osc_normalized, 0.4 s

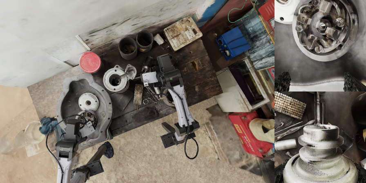R 395 -275 242, 23 28 -93, 97 -13 19, 59. L 270 200 227, 23 1 -97, -96 -13 -23, 59. Camera 292 -147 1404, 5 -1 -100, -35 -94 0

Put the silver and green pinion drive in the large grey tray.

[-0.005, -0.002, -0.021, -0.005, 0.018, 0.004, 0.63, 0.021, 0.190, 0.136, -0.083, -0.120, 0.441, -0.29]
